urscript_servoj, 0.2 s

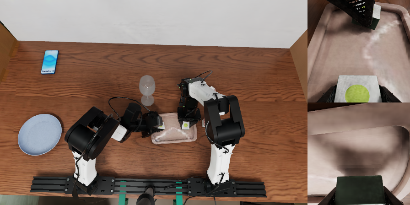R joints 14 121 78 -70 -8 14, 270 -158 28, -41 3 -91, -3 -100 -2, 36. L joints -30 114 34 40 43 31, 266 -38 25, 13 -86 -50, -99 -15 -1, 35. Camera 1 0 919, 40 0 -92, 2 -100 1
servoj([0.2459, 2.1152, 1.3633, -1.2140, -0.1406, 0.2417]) # right
rq_move(159) # right
servoj([-0.5314, 1.9931, 0.5865, 0.6990, 0.7430, 0.5397]) # left
rq_move(160) # left

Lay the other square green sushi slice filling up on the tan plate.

servoj([0.2451, 2.1185, 1.3467, -1.2048, -0.1270, 0.2392]) # right
rq_move(186) # right
servoj([-0.5327, 2.0075, 0.5684, 0.7145, 0.7749, 0.5580]) # left
rq_move(188) # left
